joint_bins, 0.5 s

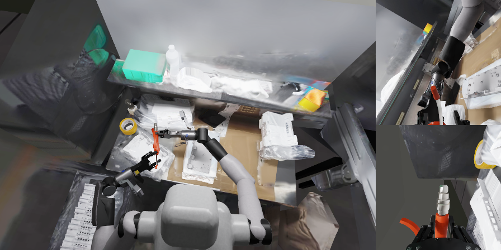R joints 45 9 -52 -63 126 49 -3, 454 210 218, 0 100 -8, 2 -8 -100, 25. L joints 42 30 -31 -124 1 -43 -45, 309 193 253, 61 -79 -9, -45 -25 -86, 51. Camera 31 24 1232, 43 1 -90, 4 -100 0

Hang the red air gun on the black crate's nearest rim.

128 128 128 128 128 128 128 0 125 127 132 125 132 134 129 31
